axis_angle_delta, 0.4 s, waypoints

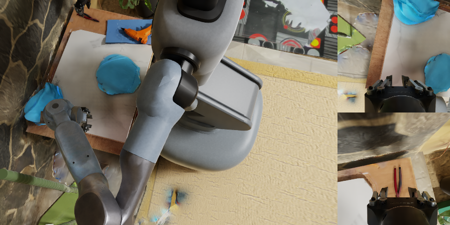R 569 -232 390, 15 -2 -99, -14 -99 0, 51. L 301 283 515, 0 -20 -98, 27 -94 19, 25. Camera -81 477 1690, 9 -26 -96, -95 -31 0

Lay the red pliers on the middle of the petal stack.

right position: 0.8 -0.3 -3.5; rotation: -0.26 0.17 0.95 1.7; gripper: 5.0
left position: 0.0 0.0 0.0; gripper: 2.6
